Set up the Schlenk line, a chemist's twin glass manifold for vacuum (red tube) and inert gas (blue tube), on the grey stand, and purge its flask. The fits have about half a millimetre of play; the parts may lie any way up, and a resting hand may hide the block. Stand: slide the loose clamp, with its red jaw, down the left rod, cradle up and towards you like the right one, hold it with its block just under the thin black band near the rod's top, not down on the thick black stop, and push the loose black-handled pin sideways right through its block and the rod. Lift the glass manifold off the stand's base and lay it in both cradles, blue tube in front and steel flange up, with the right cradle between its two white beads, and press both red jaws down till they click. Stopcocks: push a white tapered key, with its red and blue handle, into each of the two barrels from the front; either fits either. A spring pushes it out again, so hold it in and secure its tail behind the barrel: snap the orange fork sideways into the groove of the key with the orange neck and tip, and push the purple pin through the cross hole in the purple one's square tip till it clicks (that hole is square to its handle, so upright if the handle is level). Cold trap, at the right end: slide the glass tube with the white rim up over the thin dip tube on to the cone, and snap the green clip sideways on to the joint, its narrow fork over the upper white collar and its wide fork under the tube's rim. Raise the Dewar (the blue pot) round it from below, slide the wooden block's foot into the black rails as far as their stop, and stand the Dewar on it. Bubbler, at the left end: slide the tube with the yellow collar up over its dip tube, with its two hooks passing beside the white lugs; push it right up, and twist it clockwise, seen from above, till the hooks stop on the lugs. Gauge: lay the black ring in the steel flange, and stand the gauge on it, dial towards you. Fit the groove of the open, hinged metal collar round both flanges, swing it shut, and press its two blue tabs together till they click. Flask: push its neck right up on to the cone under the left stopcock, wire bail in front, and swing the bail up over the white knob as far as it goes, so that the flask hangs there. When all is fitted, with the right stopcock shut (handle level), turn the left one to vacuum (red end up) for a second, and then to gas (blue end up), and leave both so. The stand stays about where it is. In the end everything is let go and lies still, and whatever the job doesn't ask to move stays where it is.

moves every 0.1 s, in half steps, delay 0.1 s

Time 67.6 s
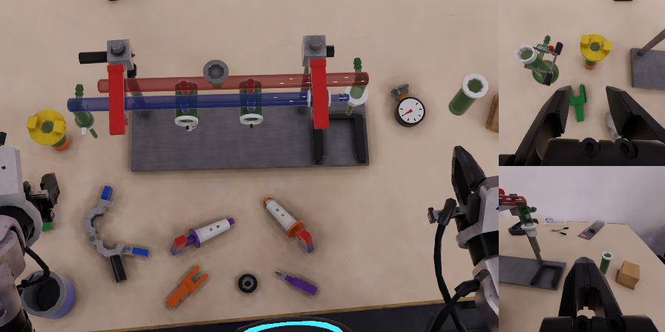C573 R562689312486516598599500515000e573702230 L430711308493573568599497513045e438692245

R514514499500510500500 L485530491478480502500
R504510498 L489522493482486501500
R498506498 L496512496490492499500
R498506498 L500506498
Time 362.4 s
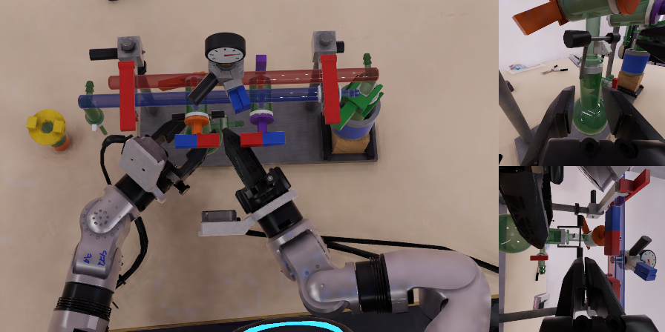C573 R493692319448485584500402482003e556690271 L486706326568498574574501432035e449701247

hold
R509504483 L489500487500500500508
R521508468 L476500474500500500508
R532504448500500504500 L461496461
R539500441499498508500 L454490454
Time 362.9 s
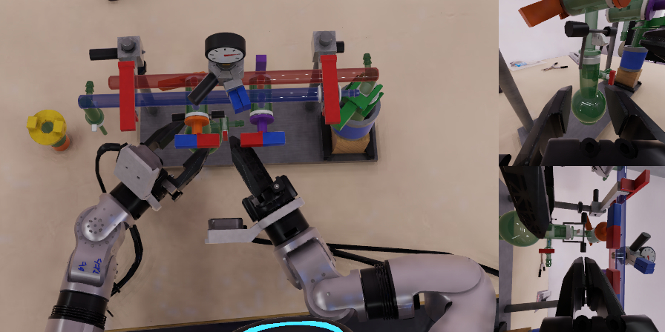C573 R496694316449486585499401483003e559691269 L483708323567499574574500433042e447701244

R561494461489504531500 L448494470504476498500
R578490482480508551500 L443500487504452498500
R586482499473512566500 L437502509504436498500
R586474503472512570500 L430504519504434500500
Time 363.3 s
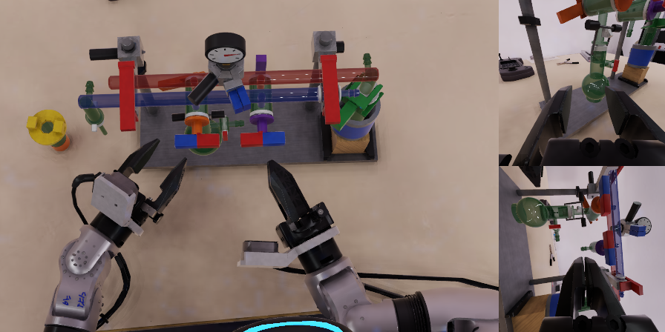C573 R508697310456486589515401493003e568695260 L474709318553499585585498447042e445702235

R584474505474510568500 L428508522504436502500
R580476504475510564500 L424514520502438502500
R582478505475510566500 L421516514500436504500
R586478503472512570500 L417520505500432504500
